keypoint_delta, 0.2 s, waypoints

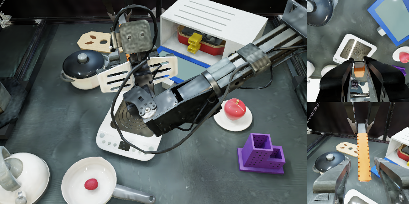R -61 356 437, -26 12 96, 97 -2 26, 40. L -81 332 519, 4 99 -14, 97 0 26, 15. Camera 559, -2 77 63, 100 2 0

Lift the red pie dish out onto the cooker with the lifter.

R500500513497499500506498501 L500500500485500496515500504
